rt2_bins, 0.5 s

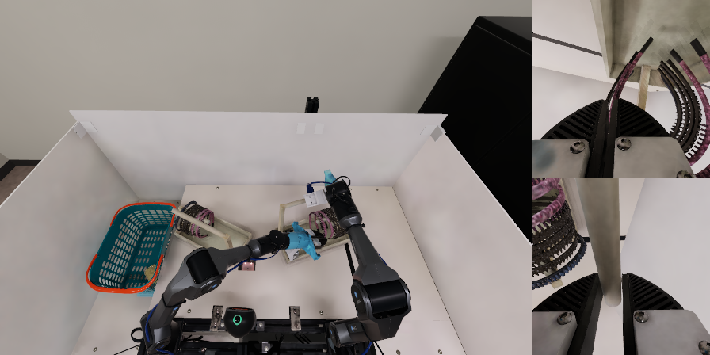R 429 -295 241, 57 -25 -78, 82 28 50, 17. L 305 -265 98, 27 -81 -51, 91 40 -14, 3. Camera -61 -38 923, 64 0 -77, 1 -100 1

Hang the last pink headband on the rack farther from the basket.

0 128 128 128 128 128 128 255 129 124 127 128 128 128 255
